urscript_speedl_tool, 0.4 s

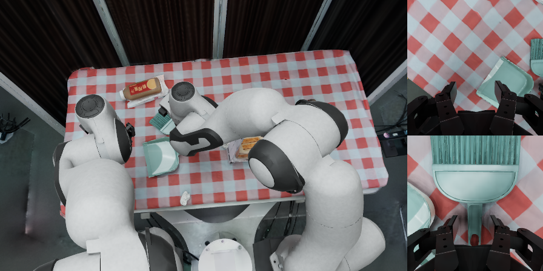R -80 1163 463, -4 100 2, 65 1 76, 44. L -276 1017 342, -2 100 1, 67 0 74, 55. Camera 1192, -1 93 36, 100 1 0

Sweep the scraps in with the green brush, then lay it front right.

speedl(in_tool([0.000, 0.000, -0.001, 0.00, 0.00, 0.00]), a=5) # right
rq_move(122) # right
speedl(in_tool([-0.001, 0.000, 0.000, 0.00, 0.00, 0.00]), a=5) # left
rq_move(90) # left
